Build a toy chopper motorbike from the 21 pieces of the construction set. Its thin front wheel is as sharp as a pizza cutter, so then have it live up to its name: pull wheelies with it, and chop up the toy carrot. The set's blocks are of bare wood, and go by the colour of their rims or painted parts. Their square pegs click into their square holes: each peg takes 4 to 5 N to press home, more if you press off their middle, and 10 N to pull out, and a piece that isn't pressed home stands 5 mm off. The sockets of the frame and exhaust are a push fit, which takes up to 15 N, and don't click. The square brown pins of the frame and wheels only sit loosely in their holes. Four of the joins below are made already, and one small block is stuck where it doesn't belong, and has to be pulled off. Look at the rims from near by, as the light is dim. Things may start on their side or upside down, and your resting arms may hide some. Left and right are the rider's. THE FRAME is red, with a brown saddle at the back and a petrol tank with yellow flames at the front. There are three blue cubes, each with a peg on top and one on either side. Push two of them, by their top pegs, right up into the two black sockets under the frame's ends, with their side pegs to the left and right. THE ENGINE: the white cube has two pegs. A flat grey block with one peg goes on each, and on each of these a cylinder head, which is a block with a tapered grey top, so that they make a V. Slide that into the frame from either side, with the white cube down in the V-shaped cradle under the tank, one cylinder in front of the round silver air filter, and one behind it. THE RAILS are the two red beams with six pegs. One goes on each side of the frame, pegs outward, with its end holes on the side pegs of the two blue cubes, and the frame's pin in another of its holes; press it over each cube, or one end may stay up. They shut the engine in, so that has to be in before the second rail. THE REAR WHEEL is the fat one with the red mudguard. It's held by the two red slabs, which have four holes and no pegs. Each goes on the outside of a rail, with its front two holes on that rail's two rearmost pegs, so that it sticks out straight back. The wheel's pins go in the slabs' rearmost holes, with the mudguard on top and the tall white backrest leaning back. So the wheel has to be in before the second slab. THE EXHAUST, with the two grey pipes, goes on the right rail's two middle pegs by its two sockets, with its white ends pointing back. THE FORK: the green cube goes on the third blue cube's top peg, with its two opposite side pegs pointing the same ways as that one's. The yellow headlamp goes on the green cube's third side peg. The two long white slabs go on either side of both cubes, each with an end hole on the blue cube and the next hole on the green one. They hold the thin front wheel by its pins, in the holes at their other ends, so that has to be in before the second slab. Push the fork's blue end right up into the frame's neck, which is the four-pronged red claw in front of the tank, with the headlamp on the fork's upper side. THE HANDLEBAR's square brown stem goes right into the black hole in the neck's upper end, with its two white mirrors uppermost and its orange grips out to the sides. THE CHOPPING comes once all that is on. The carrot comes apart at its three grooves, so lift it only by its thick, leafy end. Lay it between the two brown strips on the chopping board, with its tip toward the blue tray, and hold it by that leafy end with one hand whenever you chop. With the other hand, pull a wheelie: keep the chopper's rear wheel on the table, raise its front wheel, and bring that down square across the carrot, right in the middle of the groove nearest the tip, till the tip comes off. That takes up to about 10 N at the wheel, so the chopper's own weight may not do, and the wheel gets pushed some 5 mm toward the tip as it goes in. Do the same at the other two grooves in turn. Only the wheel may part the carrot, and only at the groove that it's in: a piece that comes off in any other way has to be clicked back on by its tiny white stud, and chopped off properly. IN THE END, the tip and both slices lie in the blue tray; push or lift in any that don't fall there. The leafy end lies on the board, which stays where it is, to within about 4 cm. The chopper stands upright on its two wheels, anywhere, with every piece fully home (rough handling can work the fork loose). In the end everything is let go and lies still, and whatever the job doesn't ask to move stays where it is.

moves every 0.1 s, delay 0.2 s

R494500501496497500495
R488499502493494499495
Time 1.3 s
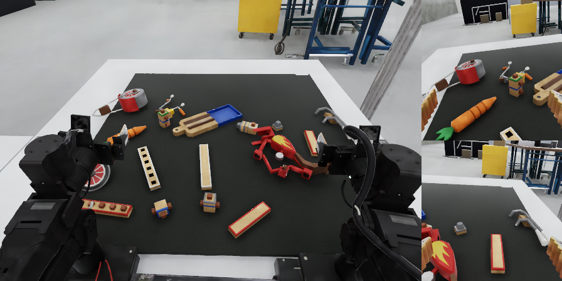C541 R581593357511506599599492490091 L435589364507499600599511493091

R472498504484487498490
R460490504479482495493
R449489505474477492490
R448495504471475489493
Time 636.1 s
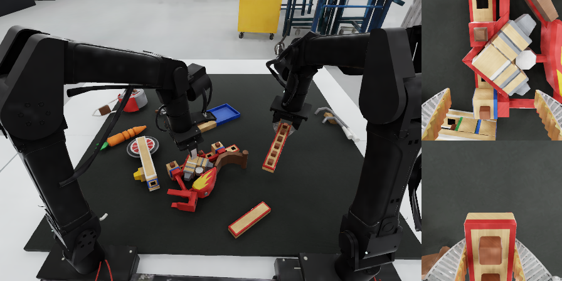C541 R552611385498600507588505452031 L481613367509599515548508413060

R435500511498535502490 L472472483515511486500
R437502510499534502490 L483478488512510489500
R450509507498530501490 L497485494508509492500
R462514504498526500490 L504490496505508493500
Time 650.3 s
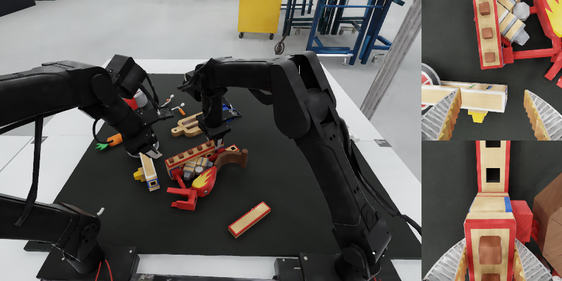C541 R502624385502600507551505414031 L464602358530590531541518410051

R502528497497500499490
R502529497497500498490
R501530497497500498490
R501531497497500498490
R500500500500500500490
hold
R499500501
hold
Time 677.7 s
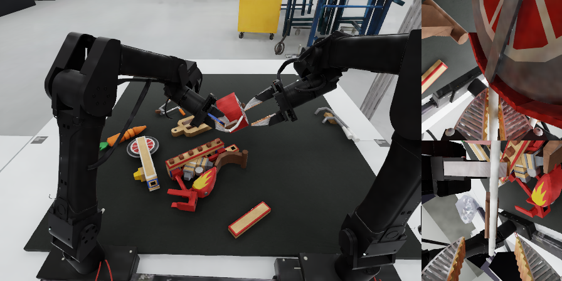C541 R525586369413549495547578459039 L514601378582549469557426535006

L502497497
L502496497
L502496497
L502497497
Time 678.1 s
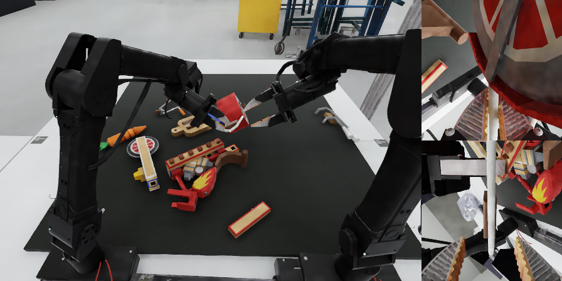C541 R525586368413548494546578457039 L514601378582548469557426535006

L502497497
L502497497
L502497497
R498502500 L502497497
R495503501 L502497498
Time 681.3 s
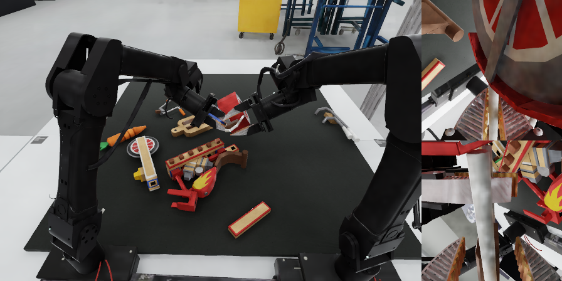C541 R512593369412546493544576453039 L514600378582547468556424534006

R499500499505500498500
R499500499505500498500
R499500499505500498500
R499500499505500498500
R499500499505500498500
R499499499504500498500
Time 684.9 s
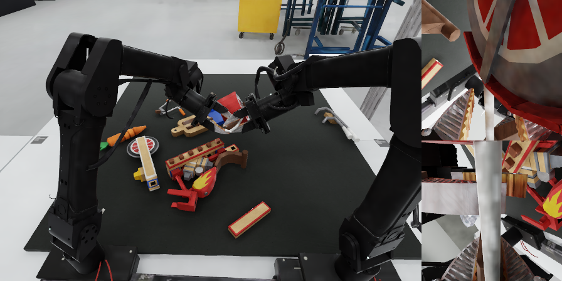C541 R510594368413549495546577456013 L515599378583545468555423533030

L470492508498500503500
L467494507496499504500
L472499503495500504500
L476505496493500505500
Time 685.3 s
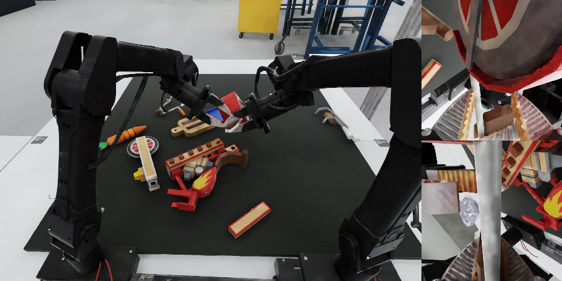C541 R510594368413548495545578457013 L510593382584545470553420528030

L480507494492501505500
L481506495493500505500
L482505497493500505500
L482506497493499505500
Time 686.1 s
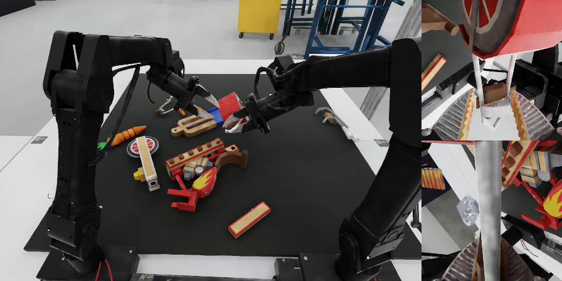C541 R510594368413548495545578456013 L503590384584545469553420528030

L489510495493499505500
L490511494492499505500
L491511494493499505500
L491511494493499505500
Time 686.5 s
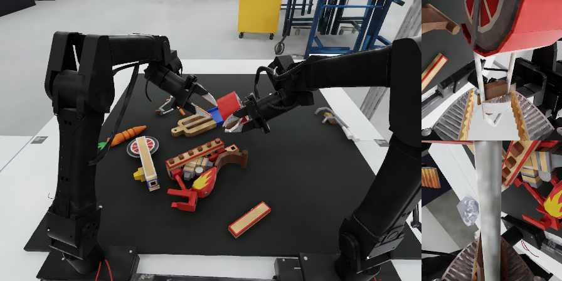C541 R510594368412548495545578456013 L502589385584545469553420528030

L491511495493499505500
L491511495493499505500
L491511495493499505500
L491511495493499505500
L491511495493499505500
L492510496493499505500
L493510496494499505500
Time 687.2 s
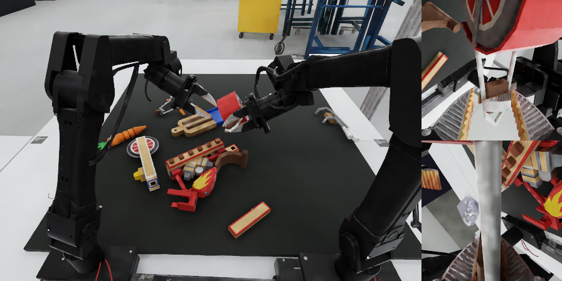C541 R510594368412548495545578456013 L501589384584545469553420528030

L494510496495499504500
L494509497495499504500
L494509497495499504500
L494509497496499504500
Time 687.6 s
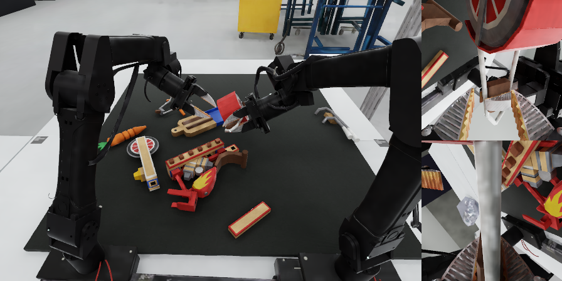C541 R510594368412548495545578456013 L501590384583545468554421530030

L494509497496499504500
L494509497495499504500
L494509497495499504500
L494509497496499504500
L494509497496499504500
L494509497495499504500
L494509497495499504500
L494509497496499504500
L494509497496499504500
L494509497495499504500
L494509497495499504500
R503502501503500498490 L494504497500501506506
R506504502505499496490 L495500497504503507506
R514510505512498491490 L495492497514508512511
R522515508518496486490 L496487496523512516508
R530521511523494481490 L495488495532515520512
R536523513526492478490 L496493491536517523508
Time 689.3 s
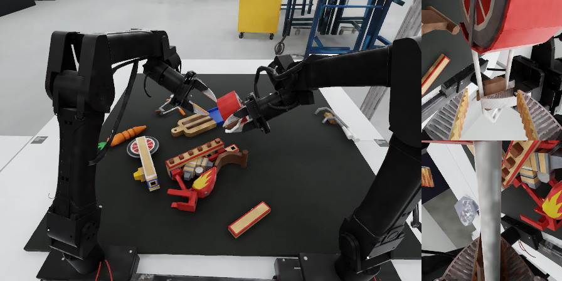C541 R512595368414551496549579462013 L501585386581551471557419517043

R538525512526490475490 L494500492540517524512
R539527511526488474490 L491500496545516524508
R540527510524485472490 L491508503549515522506
R541527510523484472490 L491520509550514522500
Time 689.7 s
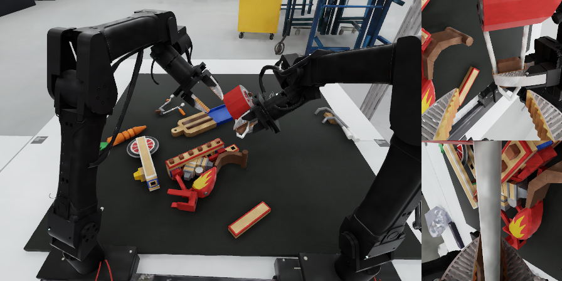C541 R520600372425566503565575484013 L503583383567572479569430479058

R542526511521482471490 L493532515549511521500
R542527509519481471490 L495537522549509519500
R543526509517479470490 L495529525543505514500
R543526508515478470490 L496517528537502509500
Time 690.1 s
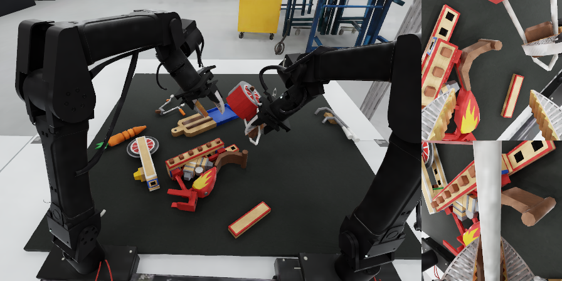C541 R529606375440580507580559510013 L503593378551586499571457445060

R544524508513477470490 L496501528528499505500
R544524508512477470490 L496493524521498503500
R545523507510476470490 L496490518515497502500
R545522507508475470490 L495492512512497502500
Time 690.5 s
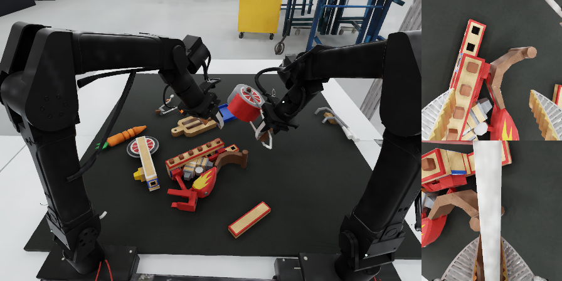C541 R538612378459591508587536535013 L503600381547587515570474434060

R545521507505474471490 L494493509510497503500
R545520506503474471490 L494494507509497503500
R544519504501475472490 L494494506509497503500
R543518502500476473490 L494494506508497503500
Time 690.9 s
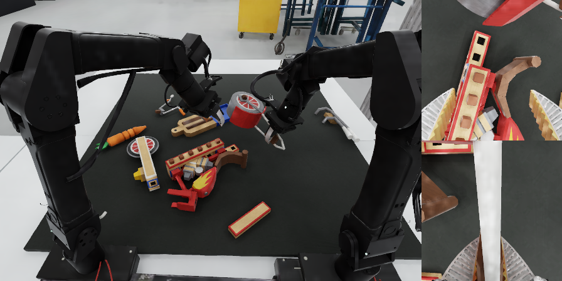C541 R548618382478597509581513558013 L503599383547587518570476433060

R537513500499481477490 L494494506508497503500
R532510499498485481490 L494494506508497503500
R525505498498491486490 L494494506508497503500
R520503496498495490490 L494494506508497503500
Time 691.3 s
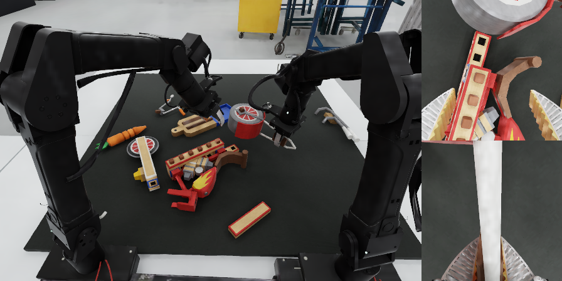C541 R554622383493599507569499573013 L503599383547587518570476433060

R517502494497499492490 L494494505508497502500
R515502494497500493490 L494494505507497502500
R514502493497501493490 L495496505505497502500
R513503493497501494490 L497499505504497502500
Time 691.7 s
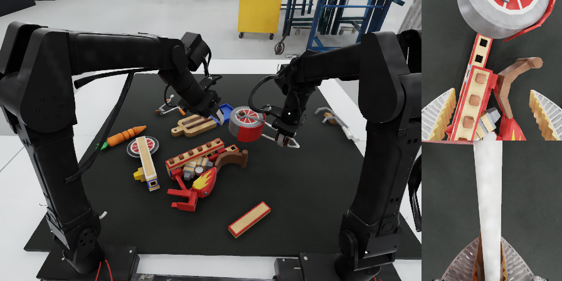C541 R556622384497600508563495577013 L503598383547586521570479432060

R513503493497501494490 L497500504503498502500
R513503493497501494490 L497500504503498502500
R513503493497502494490 L497500504502498501500
R513503493497502494490 L497500504502498501500
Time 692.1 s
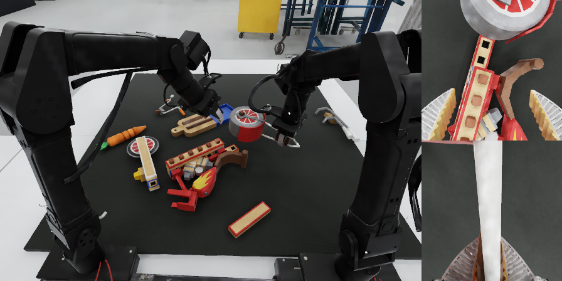C541 R557622384498600508563495577013 L503598383546586523571480432060

R513503493497502494490 L497500504502498501500
R513503493497502494490 L497500504503498502500
R513503493497502494490 L496500504503498502500
R513503493497502494490 L497500503502498501500
R511503493497502495490 L497500502
R508503493497501496490 L498500502
R505502495497501498490 L497500502
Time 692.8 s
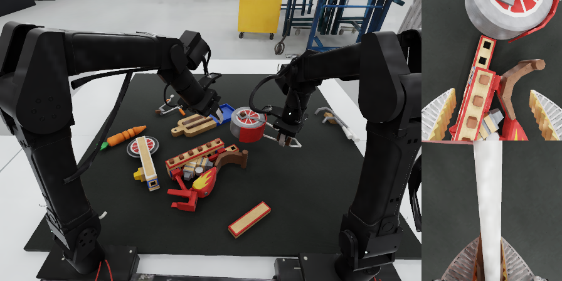C541 R559622384501600507563494577013 L502597384546586523571481432060

R503502495 L497500502
R502502496 L497500502
R501501497 L497500502
R501501498 L497500502
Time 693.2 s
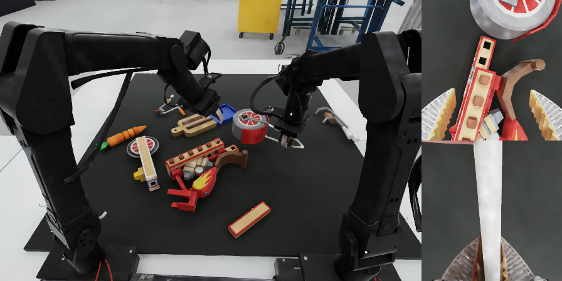C541 R559622383502600506564494577013 L502598384546586523571481432060

R501501498 L498500502
R501501498 L498499502
R501501498
R501501498
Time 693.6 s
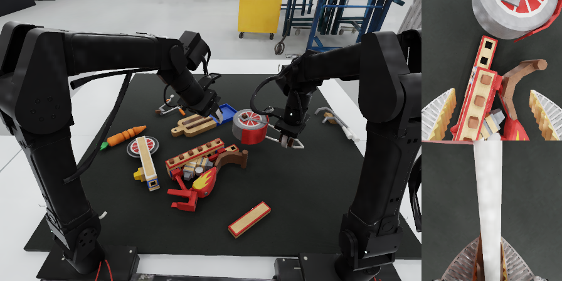C541 R559622383502600506564494577013 L502598384545586524571482432060

R501501499
hold
hold
hold
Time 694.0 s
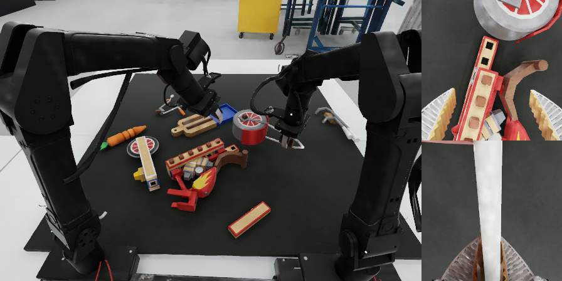C541 R560623383503600505564494577013 L502598384545586525571482432060

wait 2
R496504498
R491509495
R486514493501501500490
R483518491
R482519491
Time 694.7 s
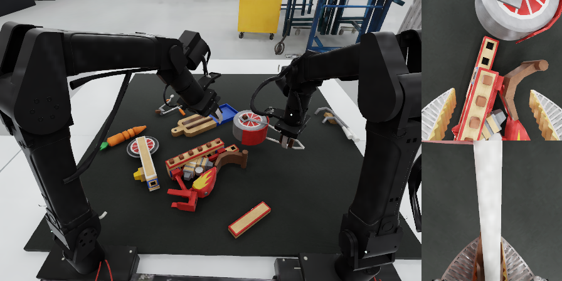C541 R559624382503600504565495576013 L502598384545586525572482432060

R486514496503501501490
R488511498504501501490
R490509498504501501490
R488508496503501501490
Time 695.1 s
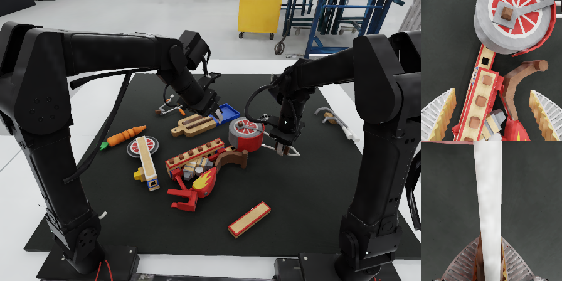C541 R556628379504600503565496576013 L502598384545586525572482433060

R488507495503500501490
R489505495503500501490
R490505494503500501490
R491503495503500501490
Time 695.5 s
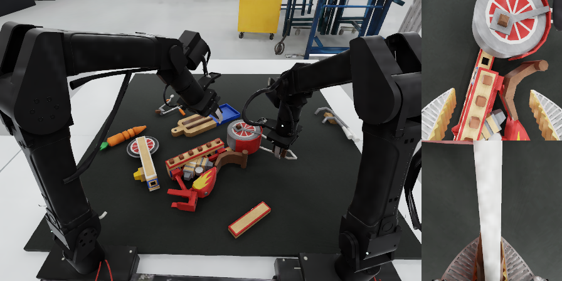C541 R554630378504600503565496576013 L502598384545586525572482433060

R492501497504500501490
R493499499504500501490
R494498500504500501490
R494498499504500501490
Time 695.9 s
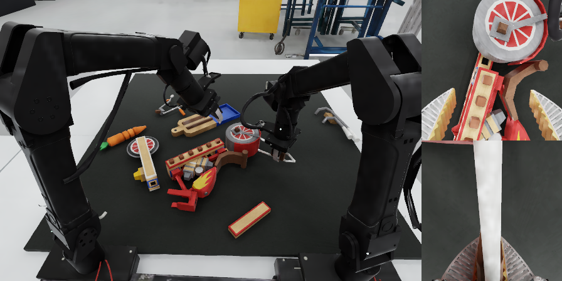C541 R553631376504600502565496576013 L502598384545586525572482433060

R494498499504500501490
R494498499504500501490
R495498499504499501490
R495498499504499501490
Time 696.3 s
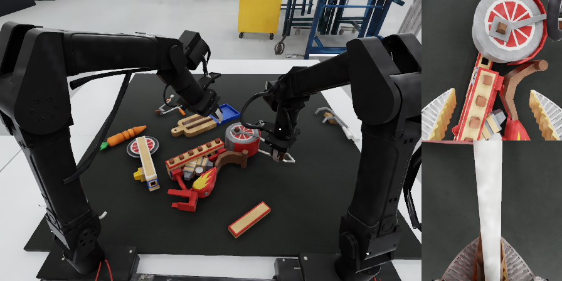C541 R553631376504600502566496575013 L502598384545586525572482433060

R495498499504499501490
R495498499504499501490
R495498499504499501490
R495498499504499501490
R495497499504499501490
R495497499504499501490
R495496500503499501490
R495496500503499501490
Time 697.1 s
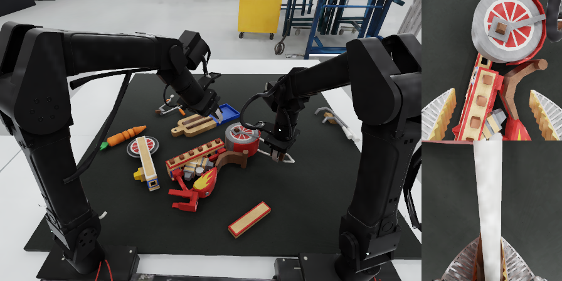C541 R553632377503600503566495575013 L502598384545586525572482433060

R496496500503499501490
R496496500503499501490
R496496500503499501490
R496496500503499501490
R496496500503499501490
R496496500
R498496500
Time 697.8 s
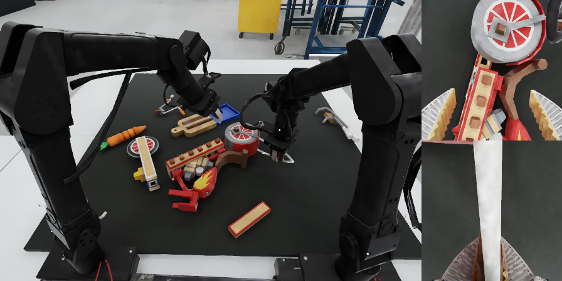C541 R552632377503600504565495576013 L502598384545586525572482433060

R499497501
R500498501
hold
hold
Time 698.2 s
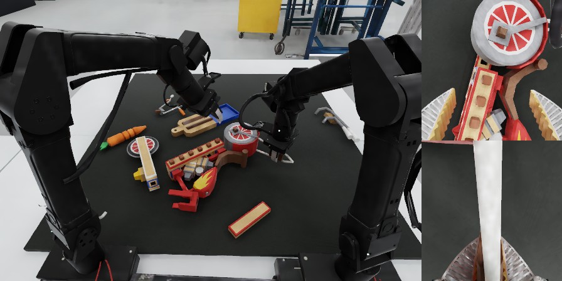C541 R552631376503600505565494576013 L502598384545586525572482433060

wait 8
R499501500
R497502500501500500490
R496503500501499501490
R494503500
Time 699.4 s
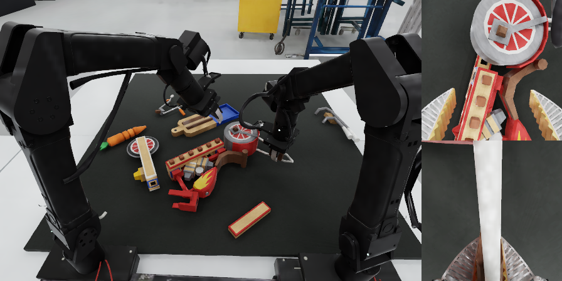C541 R551631376503600506565494576013 L502598384545586525572482433060

R496501501
R497500501
R498501501
hold
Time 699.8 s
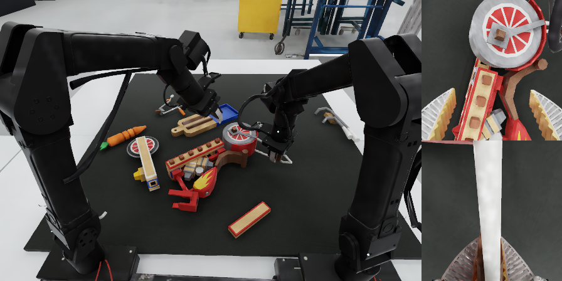C541 R551632376502600507564493576013 L502598384545586525572482433060

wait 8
R499502499
R499504498499500499490
R500507497498500499490
R501509496497500499490
R502511496496500499490
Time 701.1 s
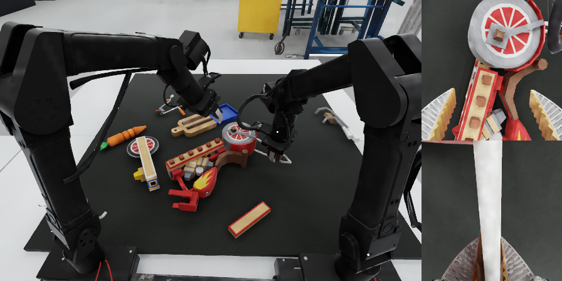C541 R550632376502600507564493576013 L502598384545586525572482433060

R502512496495500498490
R503514495495500498490
R503516495494500498490
R504517493494500497490
R505517491493500497490
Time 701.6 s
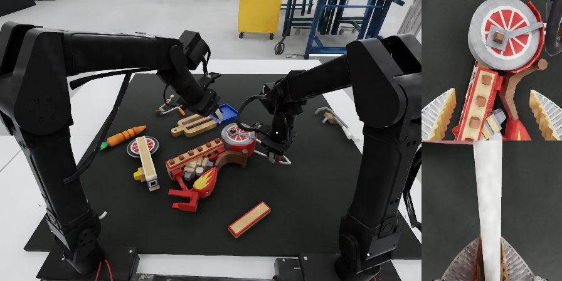C541 R550633376502600506564494577013 L502598384545586525572482433060

R506516490493500497490
R507517488492500496490
R509518486491500495490
R509518485491500495490
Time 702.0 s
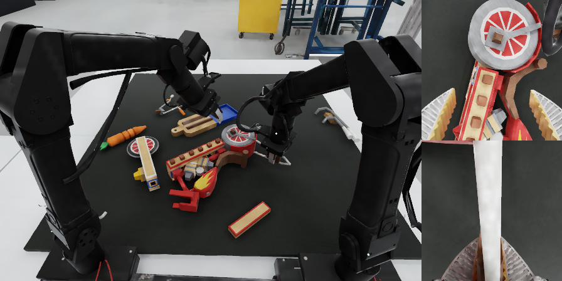C541 R550633376503600506564494576013 L502598384545586525572482433060

R510518483491499494490
R511519481490499494490
R512519480489499494490
R513520478488499493490
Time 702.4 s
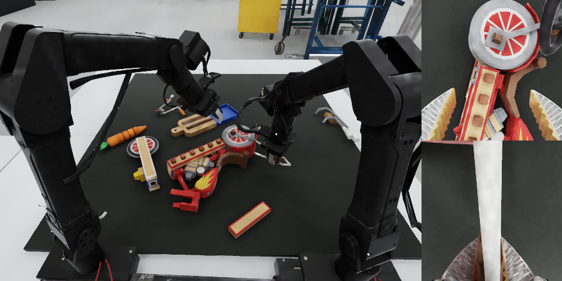C541 R550634376503600505565494576013 L502598384545586525572482433060

R514521476487499493490
R514521475486499492490
R516522473485498492490
R517523470484498491490
R500500500500500500490
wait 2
R502501499
R502502499499499500490
R502503500
R502503501500498502490
R503504501500498503490
R502505501500497503490
R501505501500497504490
R501505501499497504490
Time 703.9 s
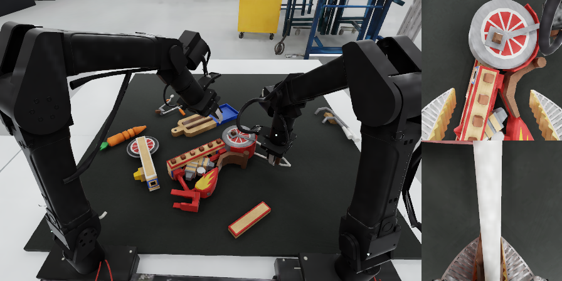C541 R550635376502600506565494576013 L502597384545586525572482433060

R501505501499497505490
R501505501499497504490
R501506500499498504490
R501506500499498503490
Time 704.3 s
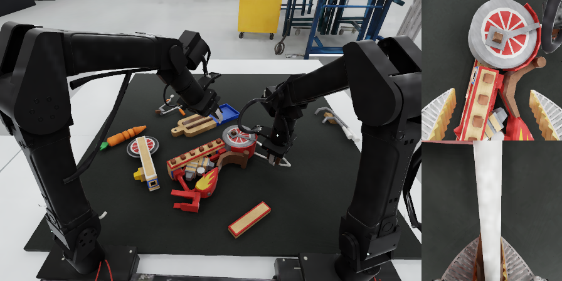C541 R550635376500600507564495577013 L502597384545586525572482433060

R500507499499498503490
R500507499498499502490
R500507499498499502490
R500507499498499502490
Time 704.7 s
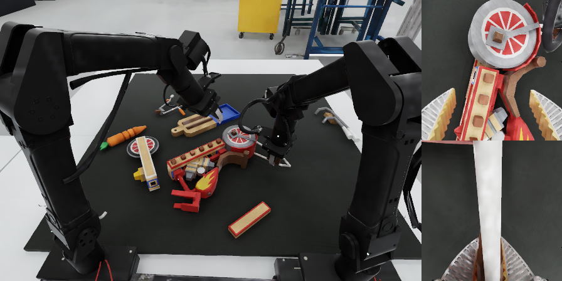C541 R550636377499600507563495577013 L502597384545586525572482433060

R500507499498499502490
R500507499498499502490
R500507499498499502490
R500507499498499502490
R500507499498499502490
R500506498
R500505498
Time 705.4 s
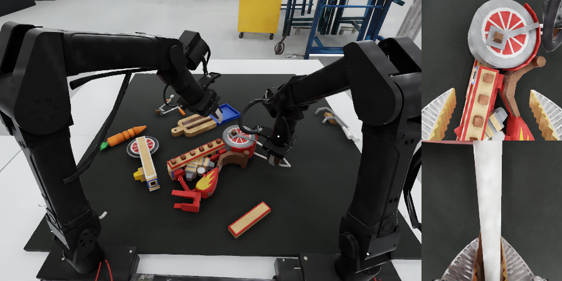C541 R551636377499600508563495577013 L502597384545586525572482433060

R500505498
R500505498
R500505498
R500505498
R500505498
R500504498
R500504497
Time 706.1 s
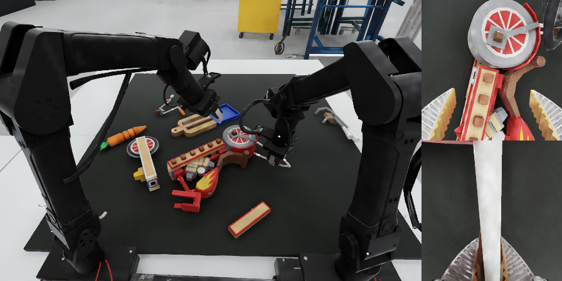C541 R551637377497600507563496578013 L502597384545586525572482433060

R500504497
R500503497
R500504497
R500504497
R500503497
R500504497
R500504497
R500504497
R500503497
R500503497
R500503497
R500503497
R500504497
R500503497
R504505494497500497490
R508506490495500496490
R508506491495500496490
R510506489495500494490
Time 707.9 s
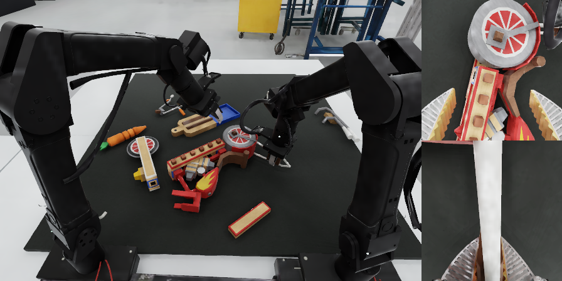C541 R551637377497600507563496578013 L502597384545586525572482433060

R512507486494500493490
R514507483493501492490
R516507481492501491490
R518508479491500490490
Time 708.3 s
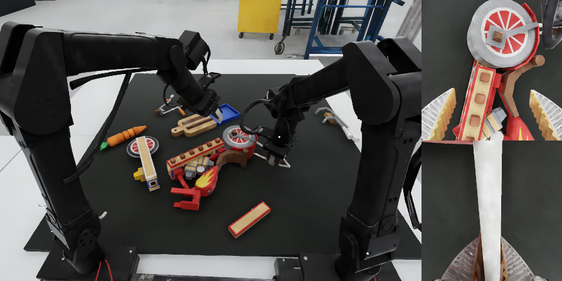C541 R551637378497600507563496578013 L502597384545586525572482433060

R520508477490500490490
R521508476490500489490
R520508476490500489490
R520508476490500489490
R520508476490500489490
R520508476490500489490
R520508476490500489490
R520508476490500489490
R520508476490500489490
R520508476490500489490
R520508476490500489490
R520507476490500489490
R520507476490500489490
R520507476490500489490
R520507476490500489490
R520507476490500489490
R517505481492500491490
R515503485494500492490
R513502489495500493490
R512501491496500493490
R511500494497500494490
R509499496499500495490
R508497499500500495490
R507496501501500496490
R506496502501500496490
R506496502501500496490
R506496502501500496490
R506496502501500496490
R506496502501500496490
R506496502501500496490
R506496502501501497490
R505496501501501497490
R502495503
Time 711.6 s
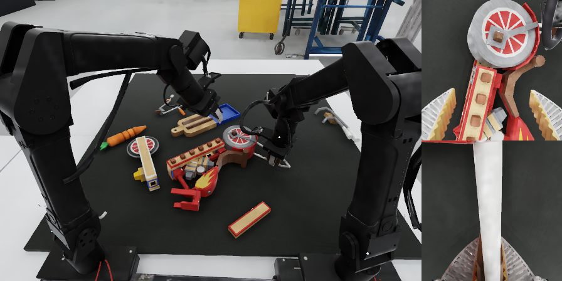C541 R552638377499600507561495579013 L502597384545586525572482433060

R502495503
R502495503
R502495503
R502495503
R502495503
R501495503
R501495503
R501496503
R501496503
R501496503
R501496503
R501496503
R501496503
R501496503
R501496503
R501496503
R501496503
R501496503
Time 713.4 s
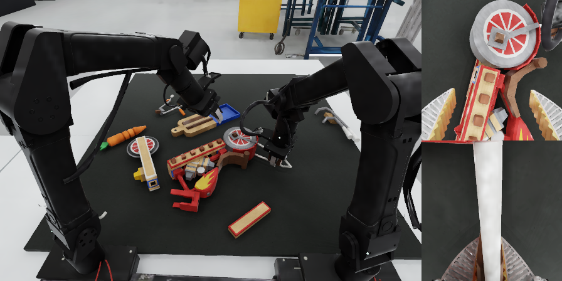C541 R552638377499600507561495579013 L502597384545586525572482433060

R501497503
R501497503
R501497503
R500497503
R500497503
R500497504
R500498504
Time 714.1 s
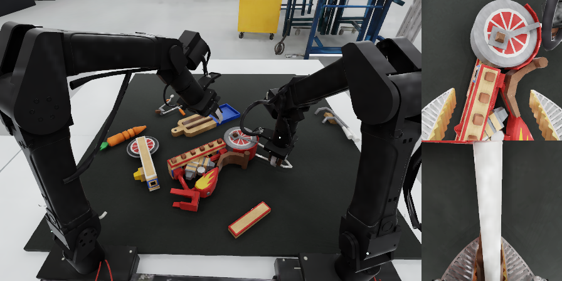C541 R552637377500600506562495578013 L502597384545586525572482433060

R500498504
R500498504 L502504492499501502500
R499498504 L505508485497501503500
R499498504 L509517465493503506500
R500498504 L513526447489505509500
R499498504 L513532432487506513500
R499498504 L512534425486506515500
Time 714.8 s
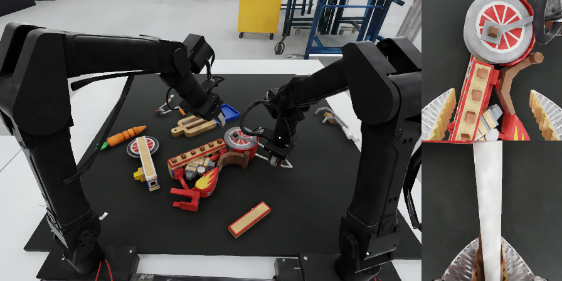C541 R552637377500600506562495578013 L505601377543588520570482431060

R499498504 L509534423488505518500
R499498504 L506534424489504519500
R499498504 L504536425491504521500
R499498504 L502540427493503523500
